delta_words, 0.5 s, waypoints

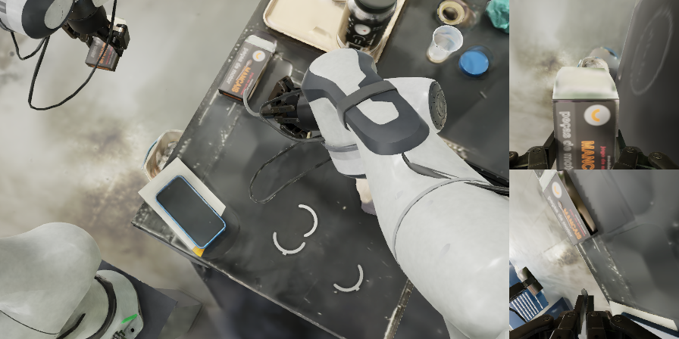R 25 851 346, -65 72 25, 38 59 -71, 7. L -327 924 528, 1 100 -1, 97 -1 -23, 61. Camera 1009, 0 97 26, 100 0 0

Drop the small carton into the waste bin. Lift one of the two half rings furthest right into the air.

R right 0 tipaway 0 close 2 L left 1 up 1 near 2 tipaway 0 open 11
